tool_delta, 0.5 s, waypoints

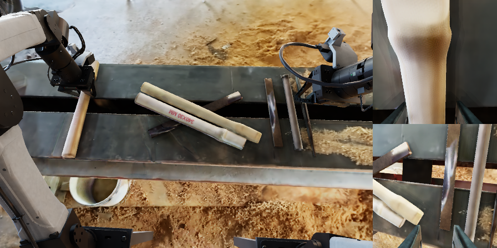R 259 407 266, -28 91 29, 96 28 4, 30. L -325 536 377, 1 100 1, 100 -1 -4, 43. Camera 554, -2 90 44, 100 3 0

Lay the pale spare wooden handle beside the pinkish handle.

R500500500500500500499 L476563411501510557501
